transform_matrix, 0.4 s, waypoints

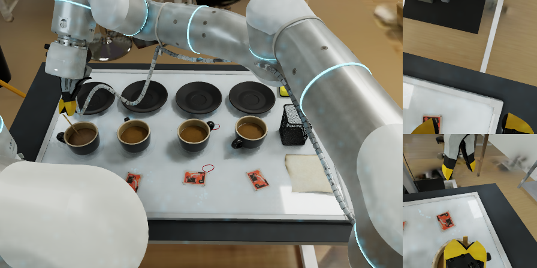R 697 378 161, -61 25 -76, 30 95 8, 4. L 485 427 110, 0 0 -100, -16 99 0, 67. Camera 68 42 831, 64 -3 -77, -3 -100 1
right matrix: -0.738 0.296 -0.606 0.697 0.178 0.952 0.249 0.378 0.651 0.076 -0.755 0.161; gripper: 0.004
left matrix: -0.987 -0.161 -0.003 0.485 -0.161 0.987 0.004 0.427 0.002 0.005 -1.000 0.110; gripper: 0.067

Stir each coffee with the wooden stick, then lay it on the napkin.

right matrix: -0.704 0.350 -0.618 0.705 0.217 0.935 0.281 0.380 0.676 0.064 -0.734 0.163; gripper: 0.000
left matrix: -0.987 -0.160 -0.004 0.485 -0.160 0.987 0.004 0.427 0.003 0.005 -1.000 0.110; gripper: 0.068
